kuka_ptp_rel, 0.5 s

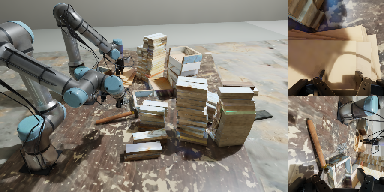R joints 85 -101 126 -100 -42 -19, 351 -3 224, -10 76 -64, -8 64 77, 77. L joints 129 -94 140 -138 -88 -133, 185 639 47, 0 5 -100, -13 -99 -5, 72. Camera 613 -978 819, -12 85 -51, 99 14 0

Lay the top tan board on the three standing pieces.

R: GRIP(76.0)
L: PTP_REL {A1 2.07, A2 2.82, A3 -2.70, A4 -0.19, A5 -0.08, A6 2.07}
L: GRIP(73.0)
